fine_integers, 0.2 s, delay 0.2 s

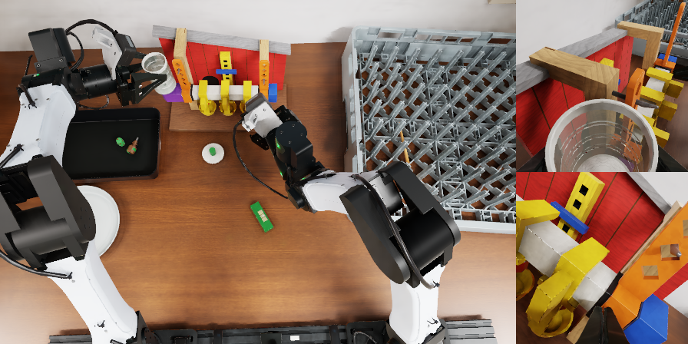R 499 -1 118, 94 29 -17, 34 -81 48, 3. L 538 222 199, 44 -85 -29, -89 -46 0, 50. Camera 70 27 792, 36 -1 -93, -4 -100 0
49888,-76,11811,21150,9164,19293,277,53755,22176,19877,18130,-11008,13388,5006

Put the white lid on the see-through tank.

49889,-69,11806,21151,9168,19294,236,53896,22286,19849,18149,-11017,13397,7522
